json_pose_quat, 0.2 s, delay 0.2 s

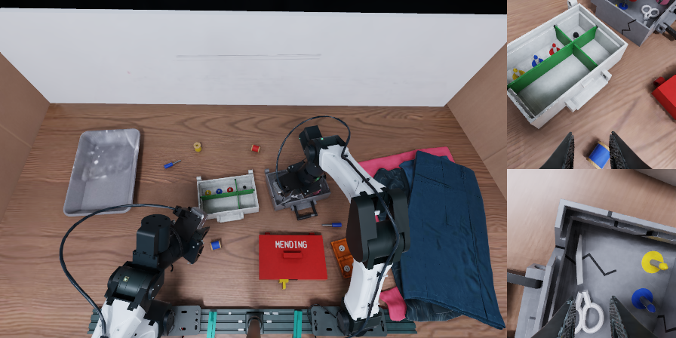R 369 -116 68, -9 31 -95, 88 47 7, 21. L 224 144 155, 59 -47 -66, -56 -82 8, 21. Camera 41 18 876, 45 -1 -89, 0 -100 1
{"right": {"position": [0.369, -0.116, 0.068], "rotation": [0.119, -0.501, -0.850, -0.112], "gripper": 0.021}, "left": {"position": [0.224, 0.144, 0.155], "rotation": [0.157, 0.874, -0.252, 0.384], "gripper": 0.021}}

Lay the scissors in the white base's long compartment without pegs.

{"right": {"position": [0.366, -0.117, 0.060], "rotation": [0.122, -0.496, -0.853, -0.105]}, "left": {"rotation": [0.158, 0.874, -0.252, 0.384]}}
